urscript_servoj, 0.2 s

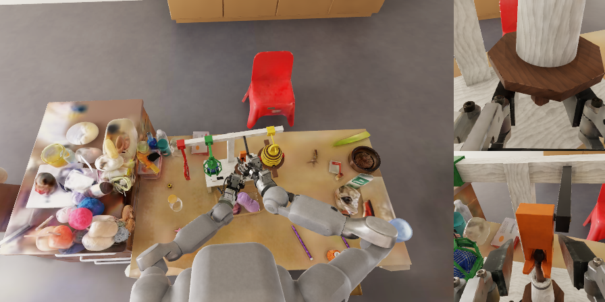R joints -13 36 -46 113 73 -9 37, 581 -76 327, 84 36 -41, 39 -92 0, 47. L joints 38 -76 33 -74 -33 -1 -28, 597 -81 146, 88 -37 -30, -38 -92 -1, 35. Camera 32 10 1451, 46 -1 -89, -4 -100 -1
servoj([-0.2243, 0.6298, -0.8040, 1.9774, 1.2771, -0.1562, 0.6527]) # right
rq_move(119) # right
servoj([0.6637, -1.3257, 0.5765, -1.2981, -0.5726, -0.0206, -0.4968]) # left
rq_move(153) # left

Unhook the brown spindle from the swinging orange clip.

servoj([-0.2231, 0.6281, -0.8018, 1.9784, 1.2773, -0.1568, 0.6533]) # right
rq_move(129) # right
servoj([0.6634, -1.3257, 0.5773, -1.2972, -0.5728, -0.0210, -0.4972]) # left
rq_move(163) # left
